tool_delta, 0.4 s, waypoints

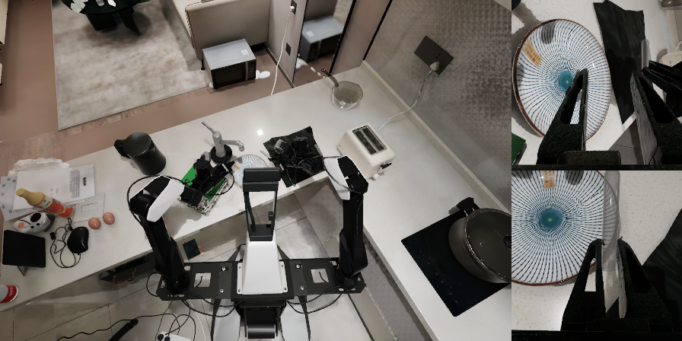R 76 942 549, -73 55 40, 50 4 86, 10. L -105 901 499, 51 41 76, 63 -78 0, 30. Camera 1042, 0 89 46, 100 0 0

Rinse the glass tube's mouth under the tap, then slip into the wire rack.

R521465528512508491490 L494511519501500489501
